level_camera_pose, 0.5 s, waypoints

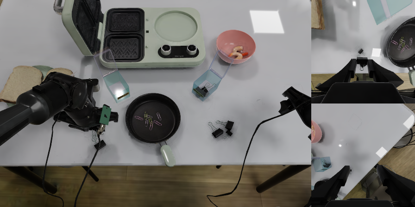R 347 536 233, 7 97 22, 63 13 -76, 70. L -170 617 255, 2 100 5, 100 -2 0, 27. Camera 680, 0 88 47, 100 0 0
R587634308507597522563513424070 L458654314502600505600498500027

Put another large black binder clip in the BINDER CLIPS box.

R587634308507597522563513423070 L503638334521594526586495448017
